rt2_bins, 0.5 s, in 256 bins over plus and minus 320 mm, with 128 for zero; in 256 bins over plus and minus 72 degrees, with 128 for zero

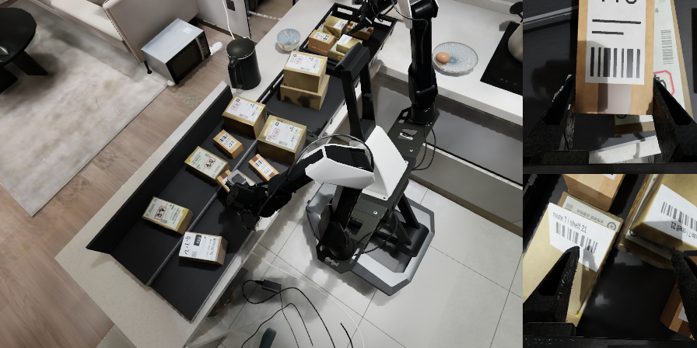R 390 -477 143, 61 22 -76, 44 -89 10, 70. L 302 415 129, 68 -8 -73, -19 -98 -6, 50. Camera -2 564 929, 33 -28 -90, -79 -60 -11

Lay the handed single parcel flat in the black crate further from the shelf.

0 129 183 147 121 126 166 62 143 80 145 136 123 76 234
